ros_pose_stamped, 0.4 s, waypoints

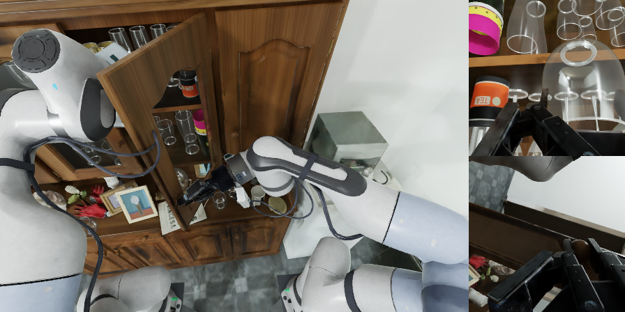R 191 116 523, -35 90 -27, -35 14 93, 22. L 455 244 716, 71 2 -70, 0 100 3, 73. Camera -121 -36 1069, 66 -2 -75, -6 -100 -3
right_pose: {position: {x: 0.1912, y: 0.1156, z: 0.5225}, orientation: {x: 0.255, y: -0.755, z: -0.604, w: 0.027}}
right_gripper: {position: 0.0218}
left_pose: {position: {x: 0.4552, y: 0.2438, z: 0.7158}, orientation: {x: 0.006, y: 0.922, z: 0.013, w: 0.386}}
left_gripper: {position: 0.0726}

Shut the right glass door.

right_pose: {position: {x: 0.1837, y: 0.1032, z: 0.5224}, orientation: {x: 0.251, y: -0.751, z: -0.610, w: 0.025}}
right_gripper: {position: 0.0000}
left_pose: {position: {x: 0.5156, y: 0.2485, z: 0.7180}, orientation: {x: 0.001, y: 0.924, z: 0.001, w: 0.383}}
left_gripper: {position: 0.0318}
